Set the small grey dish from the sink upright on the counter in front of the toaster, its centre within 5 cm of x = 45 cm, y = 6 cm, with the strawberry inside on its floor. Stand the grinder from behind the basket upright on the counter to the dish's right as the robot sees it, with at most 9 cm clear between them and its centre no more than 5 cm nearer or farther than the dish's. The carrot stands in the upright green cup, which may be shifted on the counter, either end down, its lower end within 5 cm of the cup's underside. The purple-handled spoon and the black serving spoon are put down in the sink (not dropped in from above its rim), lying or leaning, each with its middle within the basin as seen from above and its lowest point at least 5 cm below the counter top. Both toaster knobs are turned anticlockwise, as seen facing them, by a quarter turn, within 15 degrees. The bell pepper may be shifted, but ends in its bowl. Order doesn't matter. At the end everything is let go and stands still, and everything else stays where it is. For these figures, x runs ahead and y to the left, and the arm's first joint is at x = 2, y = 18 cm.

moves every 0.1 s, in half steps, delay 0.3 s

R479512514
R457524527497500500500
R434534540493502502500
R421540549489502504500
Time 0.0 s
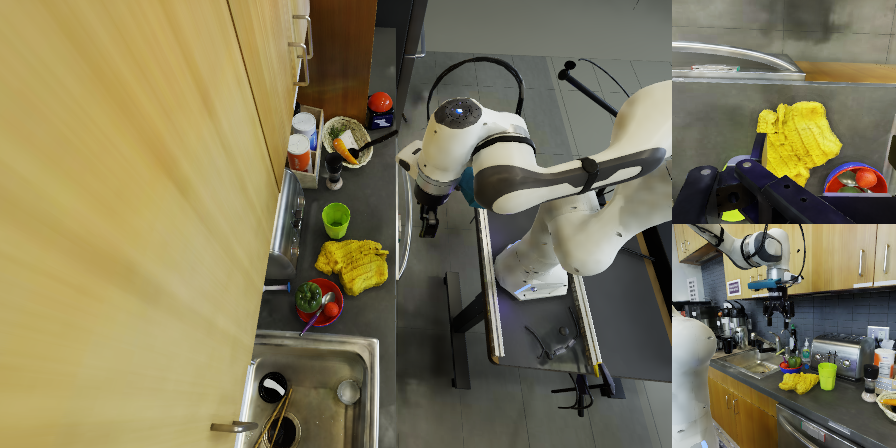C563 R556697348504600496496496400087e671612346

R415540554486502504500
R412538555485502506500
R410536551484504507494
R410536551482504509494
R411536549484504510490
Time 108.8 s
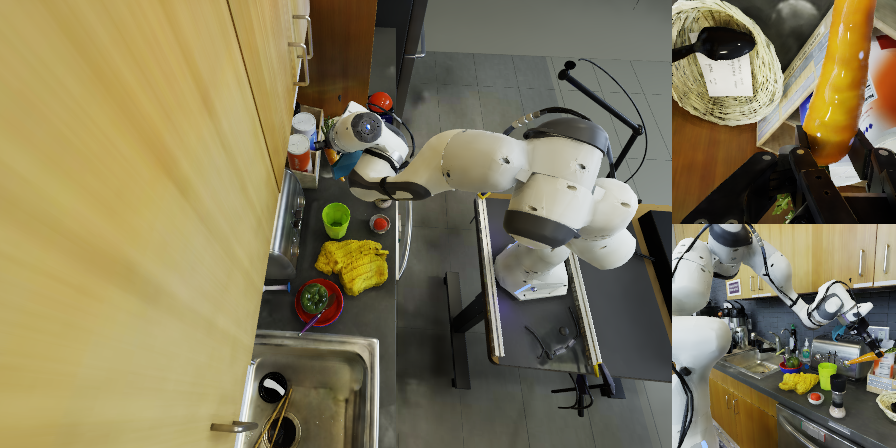C563 R496725427473578556408496461033e594630324

R518456437554514516490
R519450438555514518490
R522446438555512518490
R525452463541512516490
R526450467537512515490
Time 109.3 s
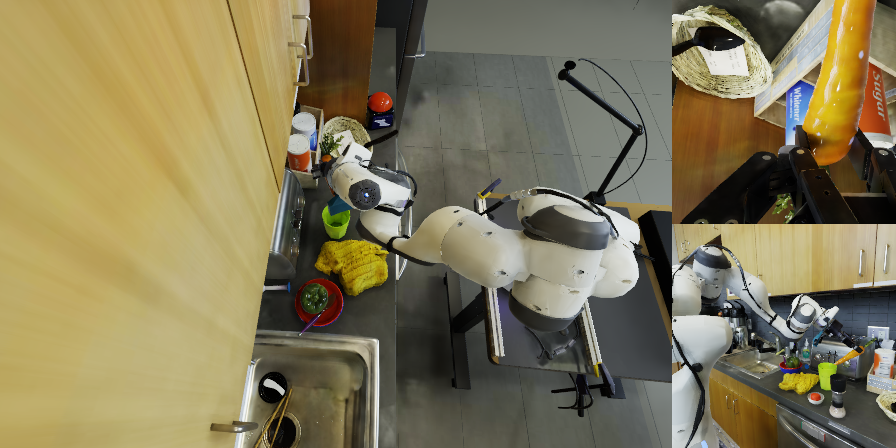C563 R495723410472559576407501464033e597648295

R527452473534512515490
R527454473530512514490
R526460480521510512490
R526464480518508512490
R525468485514508511490
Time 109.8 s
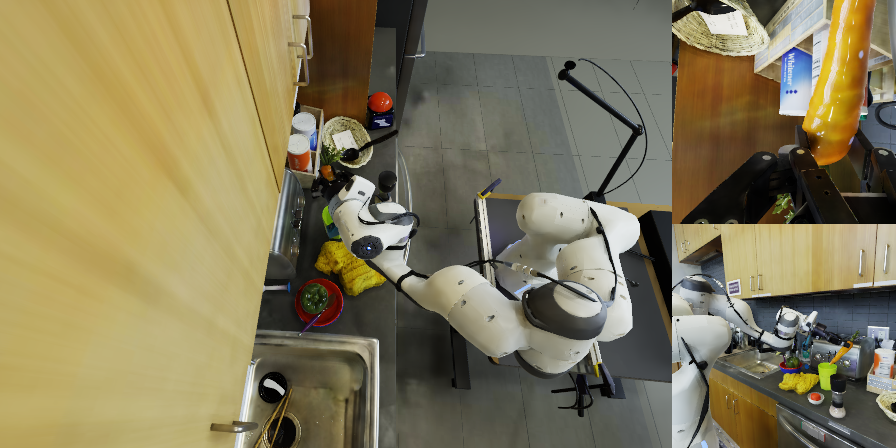C563 R495718400470538588406503467033e604670277

R527472486512508510490
R527474486510508510490
R527476486510508510490
R527476486508508509490e530518486
R524478486508508509490e529512487
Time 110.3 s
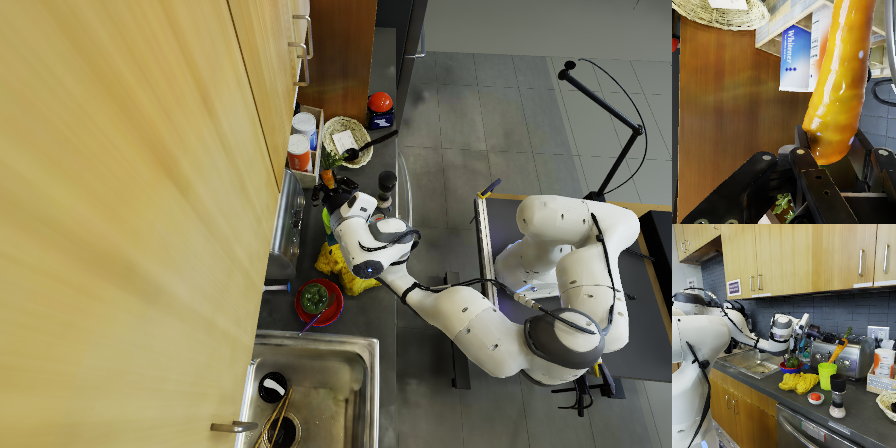C563 R496716395470528591405503468033e609681272

R524480489507508508490
R525482495502508507490
R524482499501506506490
R523482503499506504490
R523484506499506504490
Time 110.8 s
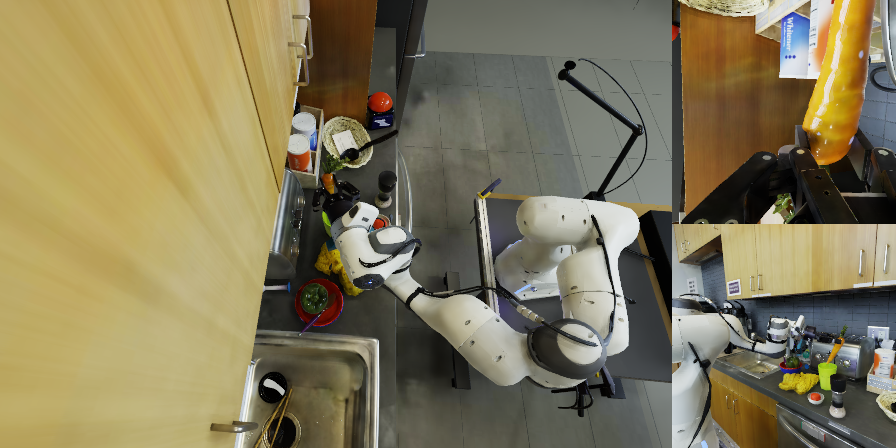C563 R496715392470521593405502469033e613687270

R523484506497506503490
R522484505497506503490
R519486502499506502490
R514492499
R507498498
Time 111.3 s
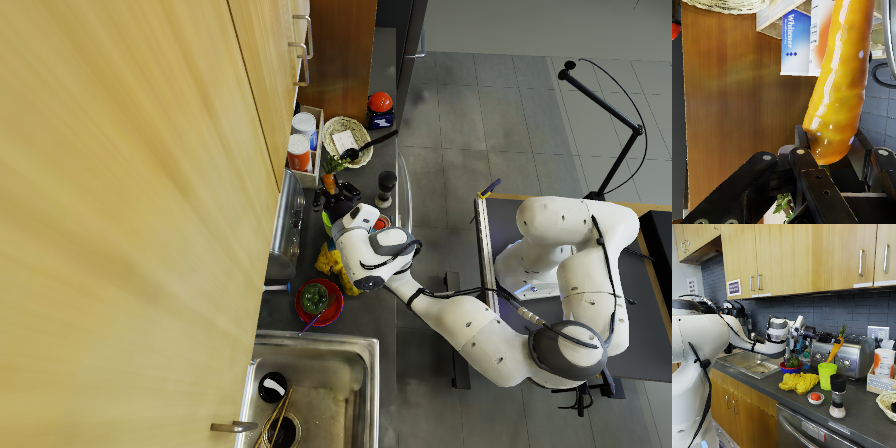C563 R498714392470520593405501470033e614687270

R504502498
hold
R499504502
R497504500
R497504500
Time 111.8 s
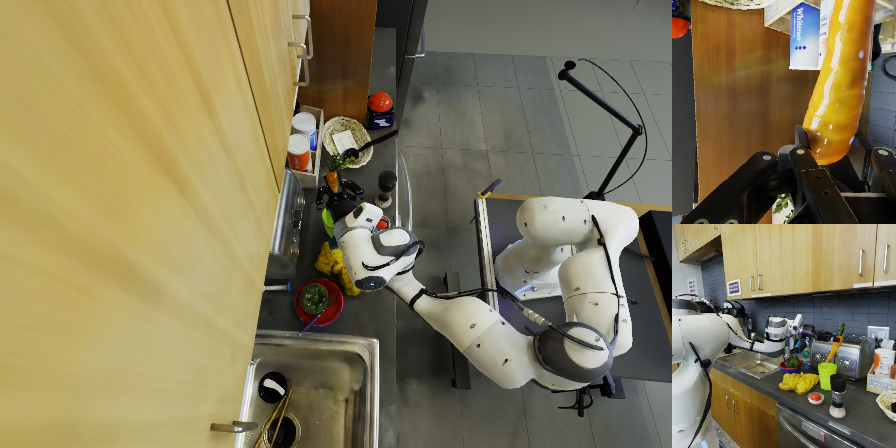C563 R500712392472519594404500471033e615687269

R498524496
R499544494
R499564492
R499576489e497514500
R497578487e496516502
R497576487
R496572489
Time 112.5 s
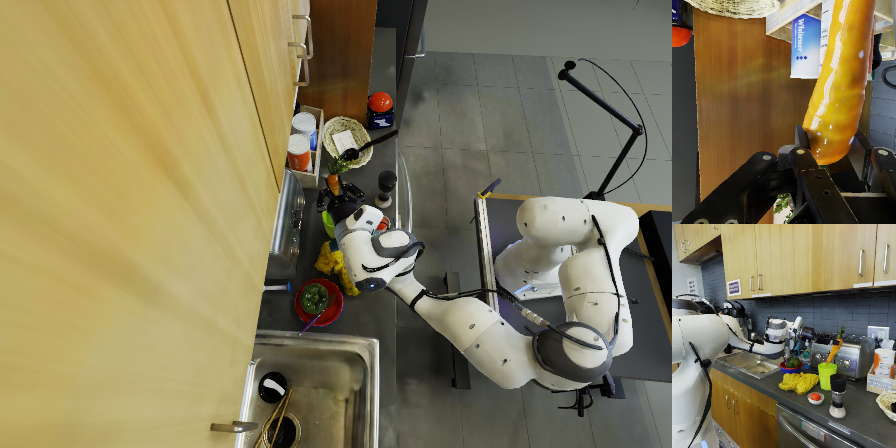C563 R500719391472521594404500472033e615688269

R496564492
R495552496
R496536502e489508504
R496530505e488506506
R497528507
